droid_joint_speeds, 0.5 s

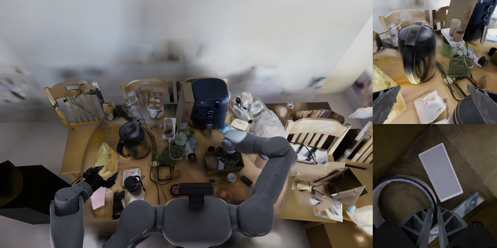R joints 5 -56 -47 -83 4 -9 46, 420 -203 28, 0 0 -100, 58 81 1, 4. L joints -2 55 6 -127 -63 25 -46, 249 403 305, 75 -32 -57, -37 -93 3, 83. Camera -148 17 1300, 55 2 -83, -1 -100 -2

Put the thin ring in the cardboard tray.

[-0.02, -0.01, 0.00, 0.02, -0.01, 0.00, -0.02, 1.00, 0.00, 0.00, 0.00, 0.00, 0.00, 0.00, 0.00, 0.00]
